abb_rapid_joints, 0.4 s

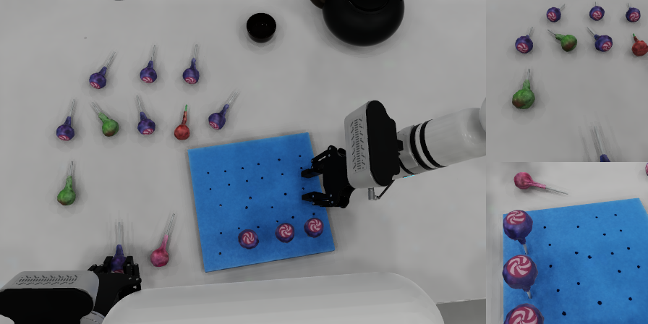R joints 27 95 -125 -64 -90 -53 100, 316 -101 24, 6 58 -81, 100 -10 1, 31. L joints 36 -105 144 109 34 -32 -53, 219 187 35, 63 -8 -77, -7 -100 4, 23. Camera 103 20 774, 33 -3 -94, -8 -100 0
T_ROB_R: MoveAbsJ [27.3,95.3,-125.4,-63.9,-89.7,-52.6,99.7], vmax, fine, tool0;
T_ROB_R: g_MoveTo 31.0;
T_ROB_L: MoveAbsJ [35.9,-104.7,144.2,109.4,34.0,-32.2,-52.9], vmax, fine, tool0;
T_ROB_L: g_MoveTo 22.9;

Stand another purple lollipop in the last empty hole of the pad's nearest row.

T_ROB_R: MoveAbsJ [27.3,95.3,-125.8,-63.7,-90.0,-52.6,99.9], vmax, fine, tool0;
T_ROB_R: g_MoveTo 30.6;
T_ROB_L: MoveAbsJ [31.1,-92.4,137.4,121.4,-0.4,-30.0,-63.2], vmax, fine, tool0;
T_ROB_L: g_MoveTo 12.5;
